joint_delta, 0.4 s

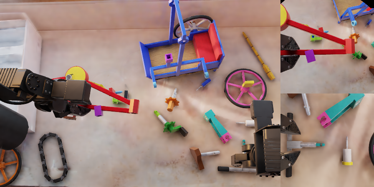R joints -43 -70 79 -122 -132 27 -64, 257 -247 27, 1 0 -100, -4 -100 0, 38. L joints -23 57 -34 -125 -16 38 -79, 388 197 139, 7 -35 -93, -99 11 -11, 12. Camera 159 0 909, 32 6 -94, 2 -100 -6

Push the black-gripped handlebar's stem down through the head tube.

R508510506516513497511495 L500500500500500500500488
